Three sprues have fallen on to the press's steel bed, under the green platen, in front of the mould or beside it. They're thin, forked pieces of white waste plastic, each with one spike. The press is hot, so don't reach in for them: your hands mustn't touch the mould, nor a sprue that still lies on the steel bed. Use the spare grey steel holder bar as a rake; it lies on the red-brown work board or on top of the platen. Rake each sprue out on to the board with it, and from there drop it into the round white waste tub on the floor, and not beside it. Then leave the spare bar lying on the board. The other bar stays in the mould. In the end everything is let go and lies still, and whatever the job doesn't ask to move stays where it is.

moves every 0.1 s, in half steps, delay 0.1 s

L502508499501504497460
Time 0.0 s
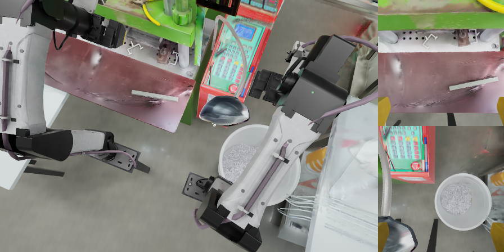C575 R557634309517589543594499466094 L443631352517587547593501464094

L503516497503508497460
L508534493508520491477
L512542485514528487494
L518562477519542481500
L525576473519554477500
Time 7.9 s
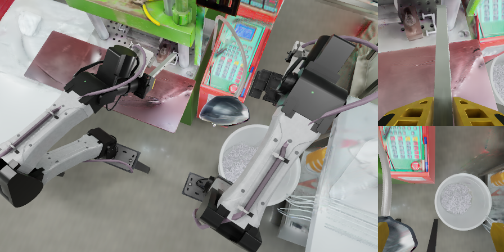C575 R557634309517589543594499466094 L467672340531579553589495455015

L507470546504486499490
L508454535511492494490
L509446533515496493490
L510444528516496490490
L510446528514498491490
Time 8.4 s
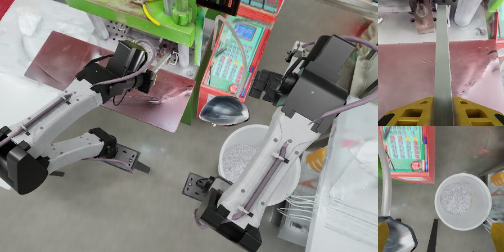C575 R557634309517589543594499466094 L466675342526582551592496460015

L511446526514498491490
L512446528514498491490
L511454521513498494490
L504472513509498495490
L503488508
L501494502
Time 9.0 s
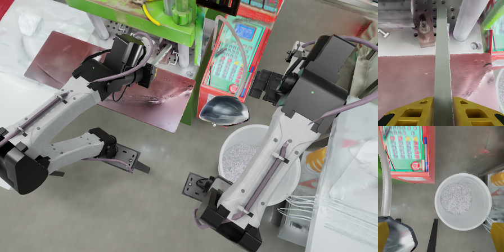C575 R557634309517589543594499466094 L468669345528578556592495461015

L501494502
L500496500
L500496500
L500496500
L500496500
L500496500
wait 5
L503508503497502503490
L506514504495502504490
L509526508492502507490
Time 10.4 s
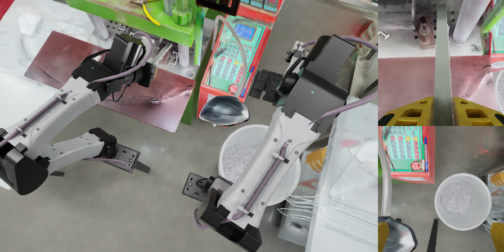C575 R557634309517589543594499466094 L468668346528578557592495461015

L511538509487502511490
L511546509485502511490
L511548507485502511490
L510544505485502511490
L510542505487502511490
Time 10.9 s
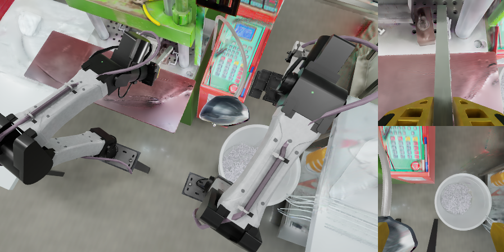C575 R557634309517589543594499466094 L469674348524583551592497461015

L510540503486502509490
L507542502486502509490
L509542501486502509490
L509540501488502508490
L509534501490502508490
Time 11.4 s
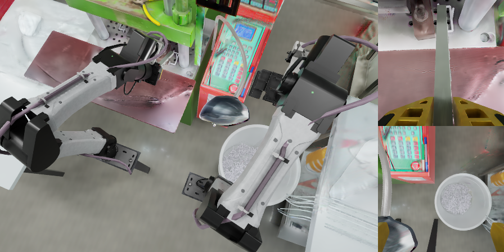C575 R557634309517589543594499466094 L470680350520587545592499462015

L508528499490502508490
L505522496491502505490
L504518494493502504490
L504518492493502504490
L504518492493502504490
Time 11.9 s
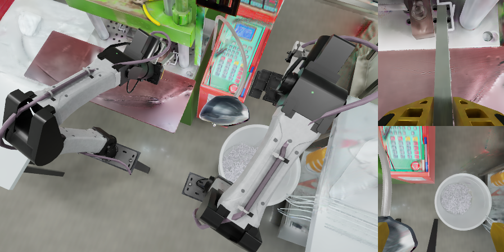C575 R557634309517589543594499466094 L471682350519588544592499462015

L502518493493502504490
L499516492495500504490
L500510494
L500508494
L498508494
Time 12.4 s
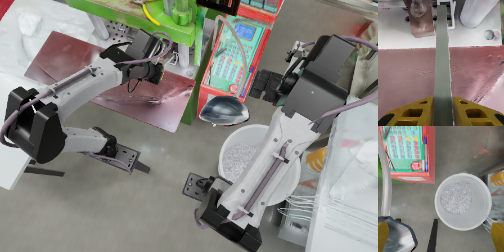C575 R557634309517589543594499466094 L471683350518589542593500462015

L498506494
L497504497
L499504496
L497504497
L497504499
L497504499
L499504498
L499504498
L497504499
L499504498
L499504498
L497504499
L499504498
L499502498
L499502498
L497502499
L494504483493500504490
L491504467485500507490
L491502455485498507490
L490498446485498505490
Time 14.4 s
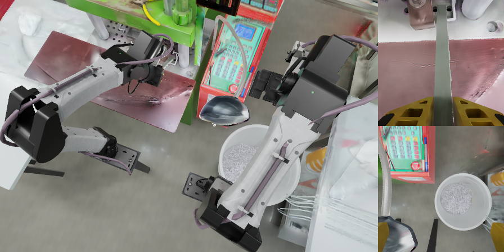C575 R557634309517589543594499466094 L470684347514591539593502462015

L488498434486498503490
L488498432485498501490
L488500426487498500490
L486500422487498500490
L484500421487498500490
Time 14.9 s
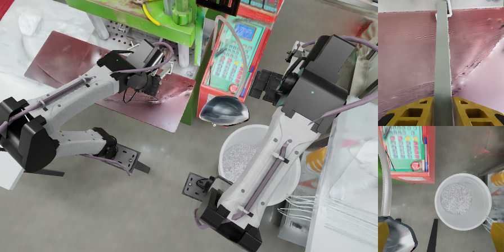C575 R557634309517589543594499466094 L468682334511594533592502462015

L483500424488496502490
L483498425488496502490
L483498425488496502490
L490496444494498500490
L499494465501498496490
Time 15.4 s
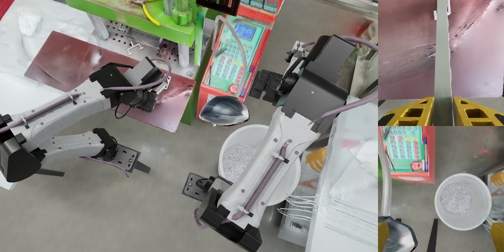C575 R557634309517589543594499466094 L465681320509596527592502461015

L506480492508498493490
L508464510515496493490
L504436513515498495490
L503410509513502496490
L494396534518502490490
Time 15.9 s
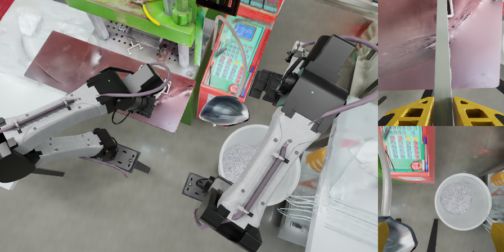C575 R557634309517589543594499466094 L465677318508596528592504460015

L481400555521502489490
L452434584524498490490
L433464601524494490490
L425486610526492489490
L420506601521492493490
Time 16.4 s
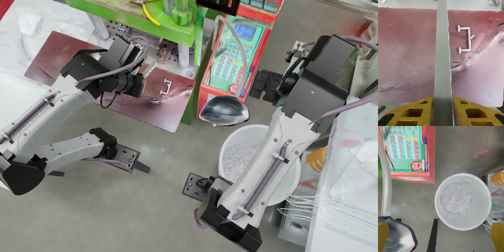C575 R557634309517589543594499466094 L455666337512589544596501473015

L427524584516492497490
L435534577513492496490
L453532556507494496490
L466526537503494497490
L487510519
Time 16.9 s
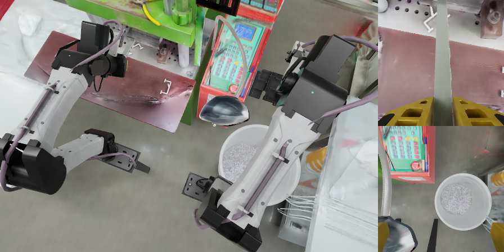C575 R557634309517589543594499466094 L440672352506585552599502486015

L497500510
L503496503503504495490
L503496503503504495490
L502494506503504497490
L502494506
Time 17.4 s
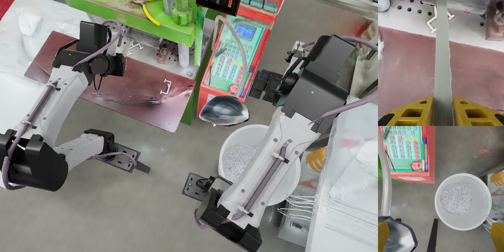C575 R557634309517589543594499466094 L440673353506585553599501486015

L501496504
L503496501
hold
hold
hold
